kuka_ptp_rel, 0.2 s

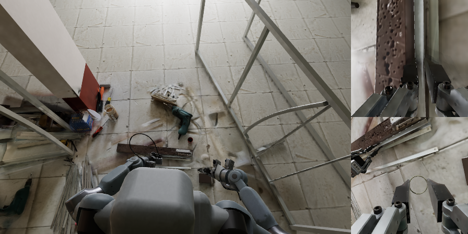R joints -92 38 21 113 100 -41 17, 268 -181 179, 25 56 -79, -18 -78 -61, 23. L joints 59 -57 17 -79 31 5 21, 391 82 20, 44 -46 -78, -87 2 -50, 11. Camera 22 -42 1428, 44 3 -90, 5 -100 0

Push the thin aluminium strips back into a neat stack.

R: GRIP(20.7)
L: PTP_REL {A1 -0.06, A2 -0.06, A3 -0.01, A4 0.11, A5 0.01, A6 -0.06, A7 0.02}
L: GRIP(0.0)
